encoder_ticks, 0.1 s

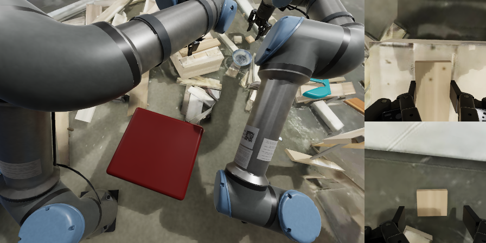R joints 71 -28 39 -100 -89 46, 853 -462 37, -1 1 -100, -92 -40 1, 73. L joints 51 -48 63 -103 -90 -154, 666 -68 115, -3 4 -100, 92 40 -2, 44. Camera 113 -4 647, 34 -4 -94, -5 -100 2
2851,1726,2488,910,1030,2572,73,2623,1503,2770,882,1029,297,44

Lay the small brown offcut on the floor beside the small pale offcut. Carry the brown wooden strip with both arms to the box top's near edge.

2863,1674,2518,927,1031,2584,87,2623,1503,2770,882,1029,297,4
